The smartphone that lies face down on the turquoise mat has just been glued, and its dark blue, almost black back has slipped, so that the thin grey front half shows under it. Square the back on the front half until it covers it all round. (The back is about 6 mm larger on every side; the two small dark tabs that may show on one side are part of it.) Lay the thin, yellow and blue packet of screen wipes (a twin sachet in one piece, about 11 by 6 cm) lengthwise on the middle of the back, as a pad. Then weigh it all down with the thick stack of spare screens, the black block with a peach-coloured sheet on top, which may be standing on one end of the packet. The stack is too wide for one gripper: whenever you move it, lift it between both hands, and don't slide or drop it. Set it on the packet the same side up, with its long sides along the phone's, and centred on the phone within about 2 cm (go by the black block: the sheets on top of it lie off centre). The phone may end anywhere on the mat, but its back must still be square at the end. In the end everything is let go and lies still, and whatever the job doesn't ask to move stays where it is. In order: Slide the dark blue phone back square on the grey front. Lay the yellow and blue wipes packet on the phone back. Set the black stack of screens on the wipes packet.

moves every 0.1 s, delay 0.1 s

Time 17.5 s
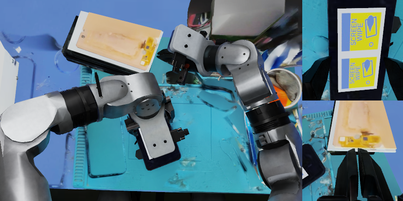C580 R496658297419553524530504595002e546629242 L492671260507597478406499467067e450609255

L501490502
L501482501
L493469507499487495500
L486462511495473489500
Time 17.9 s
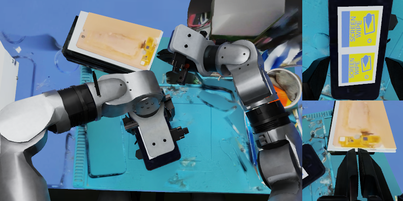C580 R496658297419553524530504595002e546629242 L491668261507597478406499465070e448608254

L480465515493465485500
L482471515492465484500
L480481518493465484500
L478487522493464484500
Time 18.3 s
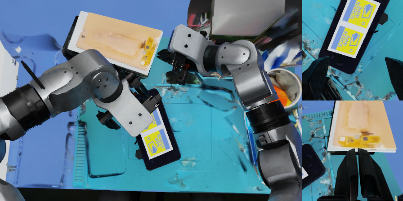C580 R496658297419553524530504595002e546629242 L482658266529593477429505430070e435604249

L475491526494463484505
L474491528494462484505
L473490528494463484505
L472490528494462484500
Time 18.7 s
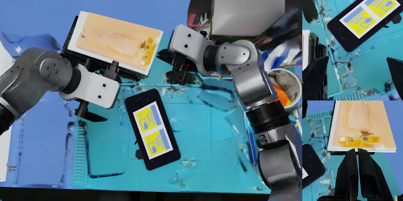C580 R496658297419553524530504595002e546629242 L473656274553584488469505405075e427604242

L470490529495462485500
L469491529494461485500
L468491530494461485500
L467491529494461485500
